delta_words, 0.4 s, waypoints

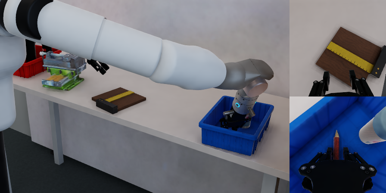R 272 588 1081, -5 85 52, 95 -12 30, 23. L -152 500 1398, 66 74 -13, -18 0 -98, 38. Camera 609, 0 40 92, 100 0 0

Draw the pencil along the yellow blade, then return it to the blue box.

R left 1 up 38 near 2 tipaway 0 open 1 L right 0 tipaway 0 open 2
